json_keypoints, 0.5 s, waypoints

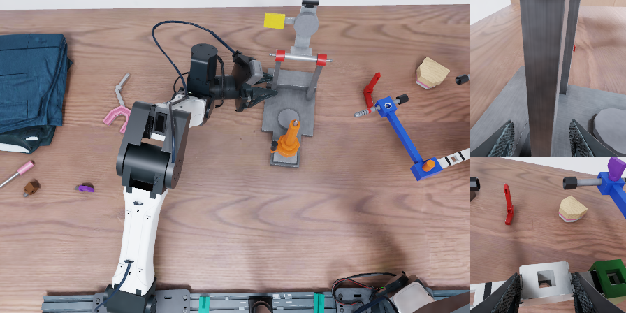R 272 -413 210, 87 13 -48, 20 -97 10, 36. L 497 -37 55, 14 -97 -19, -99 -14 2, 38. Camera 22 55 891, 33 0 -94, -1 -100 0
{"right": {"points": [167.9, -429.2, 267.3, 266.4, -386.1, 207.2, 277.6, -440.2, 212.5]}, "left": {"points": [480.9, 80.0, 77.9, 468.9, -40.7, 55.0, 526.0, -32.4, 54.1]}}

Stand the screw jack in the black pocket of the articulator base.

{"right": {"points": [167.8, -429.2, 267.3, 269.9, -403.5, 208.8, 274.0, -423.0, 210.7]}, "left": {"points": [480.4, 78.8, 84.2, 468.2, -42.1, 61.9, 526.4, -33.7, 62.1]}}
